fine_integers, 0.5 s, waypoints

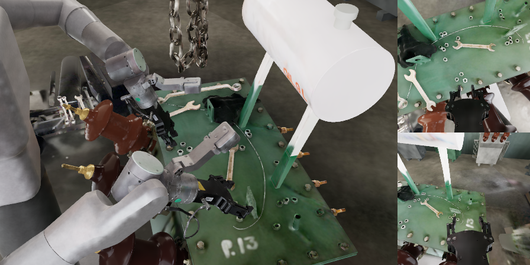R 459 -227 159, 80 10 -58, 14 -99 1, 70. L 406 99 65, 39 -14 -91, -34 -94 0, 33. Camera 211 -718 812, 24 72 -66, 95 -32 0
45938,-22733,15862,-27444,-1969,-14066,7000,40598,9937,6513,29582,-5154,6436,3329

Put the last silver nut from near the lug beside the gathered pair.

45938,-22733,15862,-27444,-1969,-14066,7000,39948,10213,7456,29557,-5176,6524,5038
